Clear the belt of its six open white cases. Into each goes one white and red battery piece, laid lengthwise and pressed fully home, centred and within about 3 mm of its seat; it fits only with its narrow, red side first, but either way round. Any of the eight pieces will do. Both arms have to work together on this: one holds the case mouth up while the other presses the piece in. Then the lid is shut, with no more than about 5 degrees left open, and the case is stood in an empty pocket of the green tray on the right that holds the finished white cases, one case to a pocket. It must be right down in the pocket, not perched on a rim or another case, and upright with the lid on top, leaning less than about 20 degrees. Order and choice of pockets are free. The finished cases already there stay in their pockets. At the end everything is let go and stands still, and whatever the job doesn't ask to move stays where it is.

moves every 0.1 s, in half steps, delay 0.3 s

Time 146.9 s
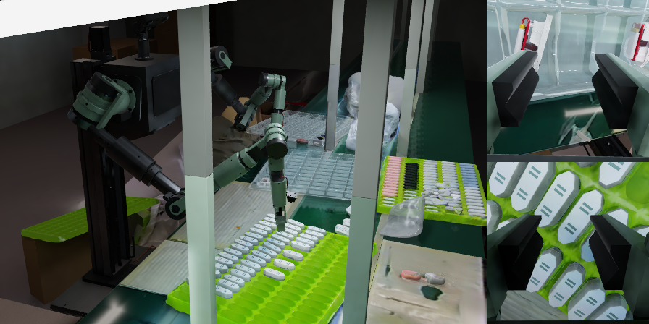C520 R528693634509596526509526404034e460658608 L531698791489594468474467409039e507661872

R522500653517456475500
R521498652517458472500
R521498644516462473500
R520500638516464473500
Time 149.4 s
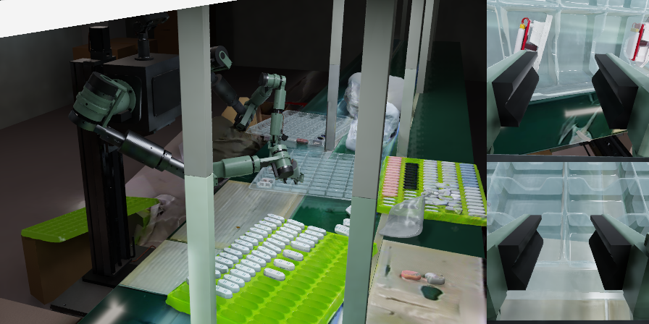C520 R546703746521564574596500473034e459658651 L531698791489594468474467409039e507661872

R500504500500498500492
R500502500500500500484
R500500500500500500484
R500500500500500500486
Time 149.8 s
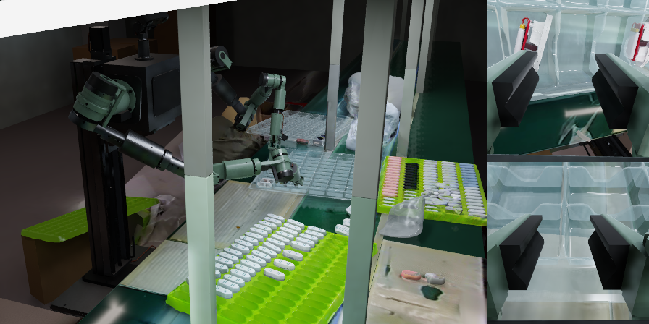C520 R547706746520564575596500474026e460658649 L531698791489594468474467409039e507661872

R500500500500500500490
R500500500500500500493
hold
R499500498
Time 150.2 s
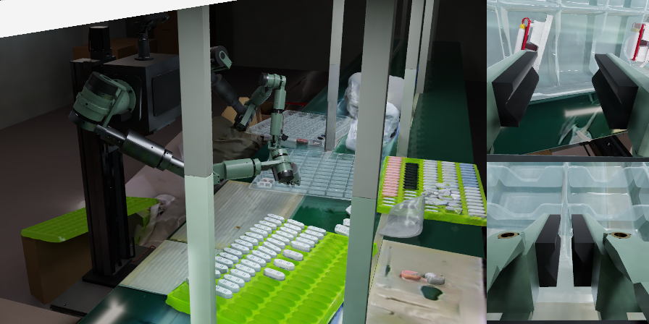C520 R547706746520564575596500474003e460657649 L531698791489594468474467409039e507661872

R498500494
R499498496e506500487
Re505498489
hold
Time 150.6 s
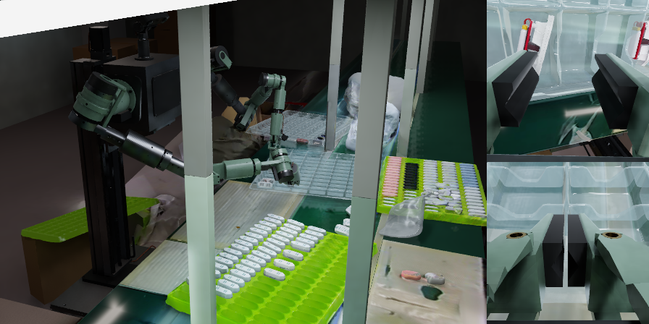C520 R547706746520564574596500474002e460657649 L531698791489594468474467409039e507661872

hold
hold
L492504488
L483508475498500501500
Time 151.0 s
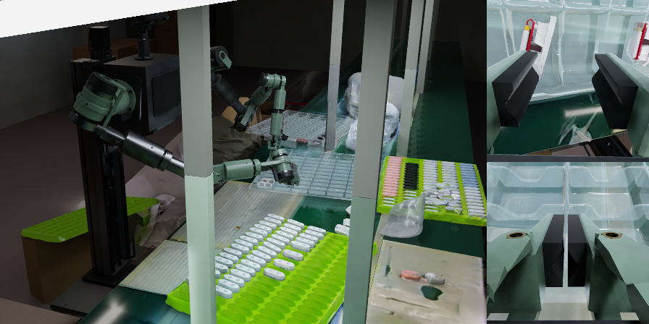C520 R546706746520563575596500474002e460658648 L531698791489594468474467409039e506661871

L481514467497500502500
L480516466497500502500
L490514481
L497510495
L499506503
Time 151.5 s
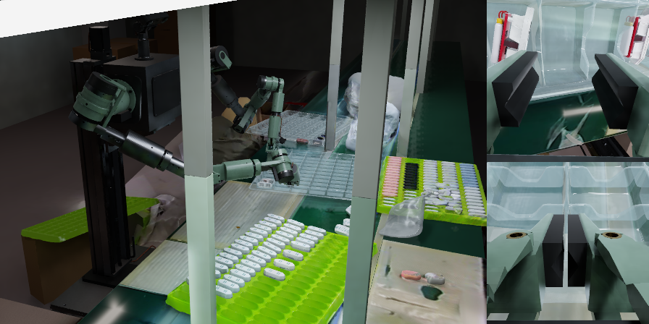C520 R546706746520564575596500474002e460658648 L527701784488594467474465410039e506663869

L502504506
L501502504
hold
hold
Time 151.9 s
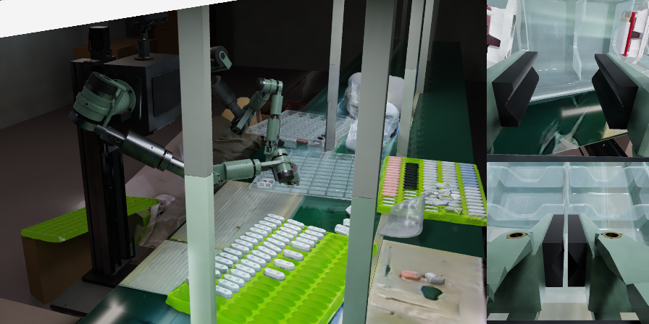C520 R546706746520564575596500474002e460658648 L526702784488593466474464410039e504665868

hold
L503502501497498499500
L503506501
L501508502
L499508503
L501504504
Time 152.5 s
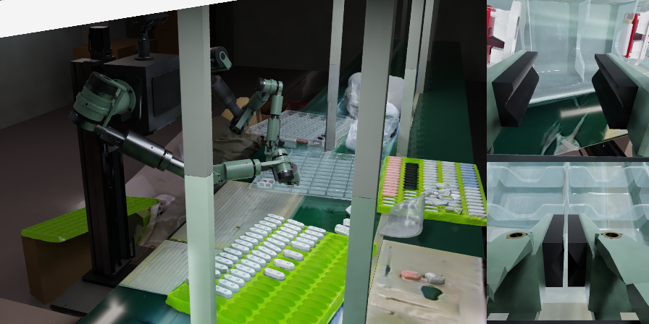C520 R546706746520564575596500474002e460658648 L527703784489593465475463410039e503665869

L506502508
L509502511502500499500
L511502509504500499500
L505502504
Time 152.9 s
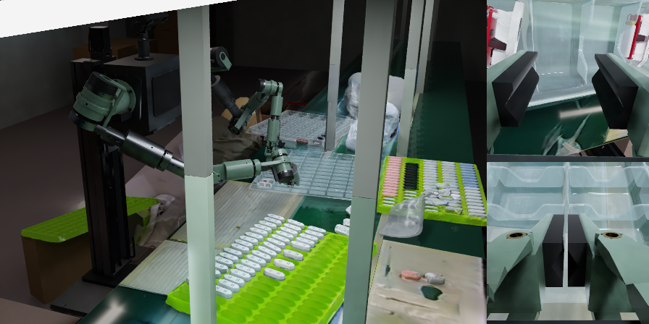C520 R546706746520564575596500474002e460658648 L527703784489593464475463411039e502665870

hold
L499504498
L500506500
L502504503
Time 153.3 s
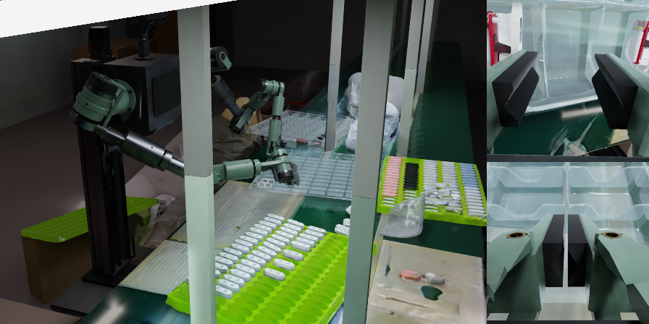C520 R546706746520563575596500474002e460658648 L529704786489593466474464410039e503664870

L505500504
L503496505
L504494507
L503492508
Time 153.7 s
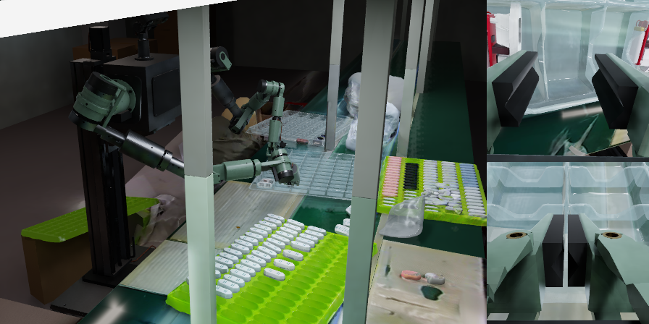C520 R546706746520563575596500473002e460658648 L529704786489593466474464410039e503664870

L503492508
L504494509
L502494511
L502496511
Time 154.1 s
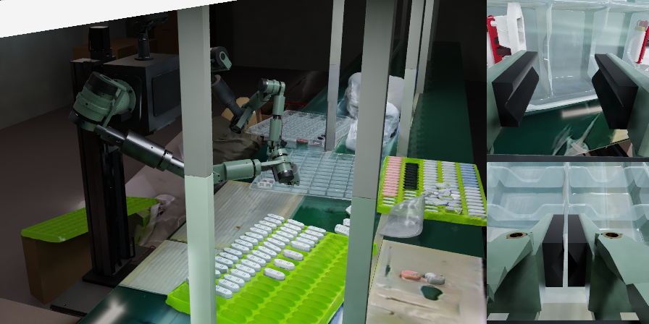C520 R547706746521563575596500473002e460658648 L529703787489593466474464410039e503664871

L502498511
L502498511
L503500512
L503498508
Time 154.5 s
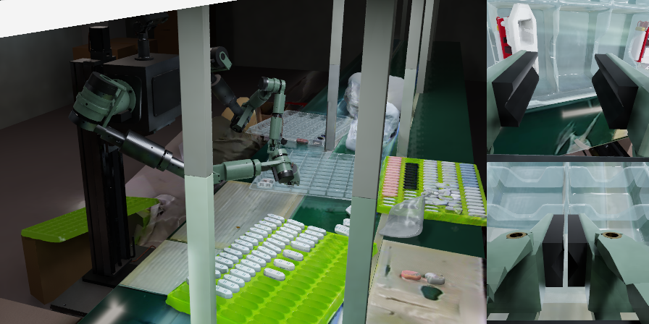C520 R547706746521563575596500473002e460658648 L530702789489593466474464410039e503662872

L501496504
L501490502
L500482500
L541474478
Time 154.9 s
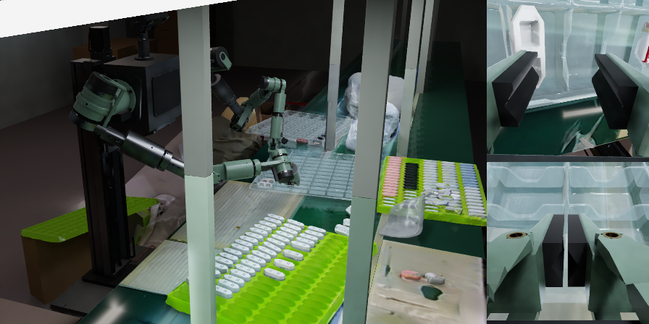C520 R547706746521563575596500473002e460658648 L531702791489594467475465410039e503662873

L581468456
L583472423
L572480399
L508488389500502500500
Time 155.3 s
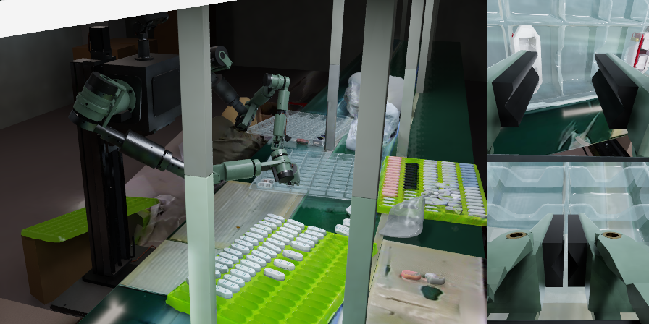C520 R547706746521563575596500473002e460658648 L539697787489594467475465410039e512660867

L450494384
L402500424
L374502466500502500500
L415516491
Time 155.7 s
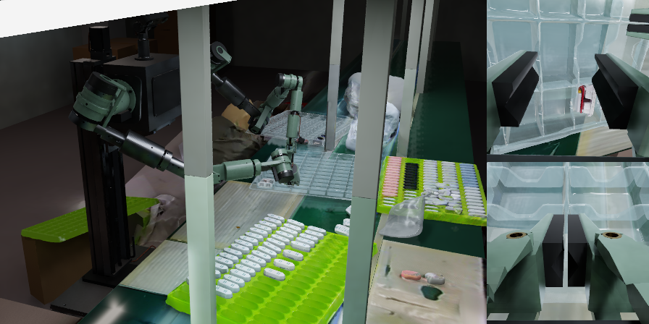C520 R547706746521563575596500473002e460658648 L544695767488594467476465409039e523660851

L464526500
L488516503
L497504502
hold
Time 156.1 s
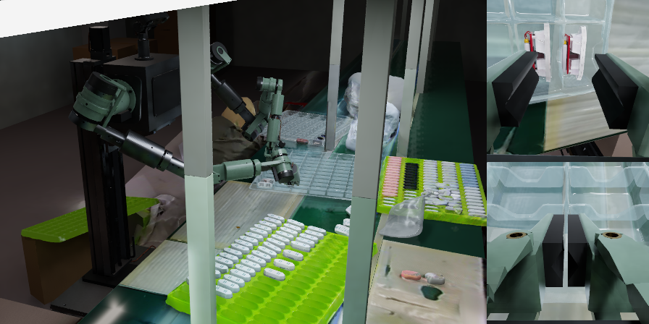C520 R547706746521563575596500473002e460658648 L525697760488594468475466409039e519666844

hold
L496504483498500501500
L492506469497502502500
L489508462495502503500
L488512457494500502500
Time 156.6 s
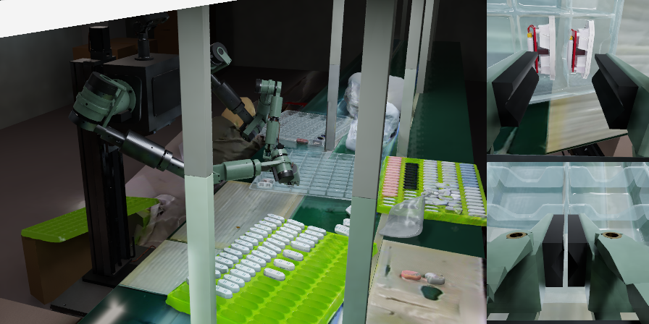C520 R546706746521563575596500473002e460658648 L524698759488594467475465410039e518667844

L491514472
L495514489
L500508500
L502504506
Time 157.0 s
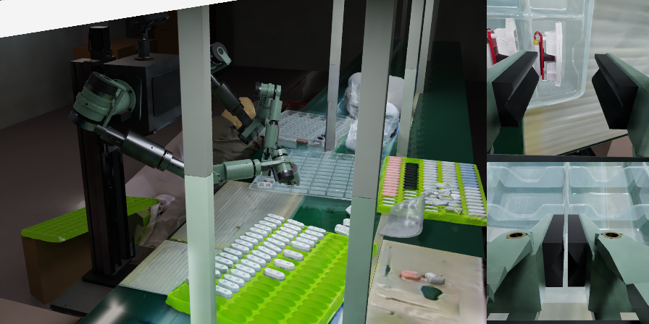C520 R546706746521563575596500473002e460658648 L522700752486592464475462411039e517669840

L501502504
hold
hold
hold
